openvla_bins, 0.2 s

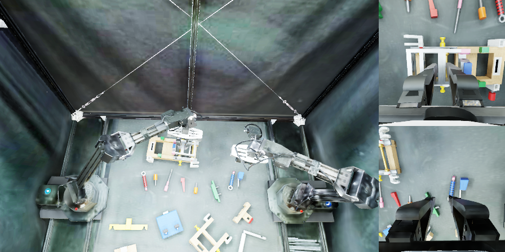R 216 149 1105, -20 32 92, 96 24 13, 20. L -30 99 1189, -11 64 76, -99 -13 -3, 13. Camera 1236, 3 -44 -90

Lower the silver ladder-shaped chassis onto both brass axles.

128 128 128 128 128 128 86 128 124 135 125 131 125 0
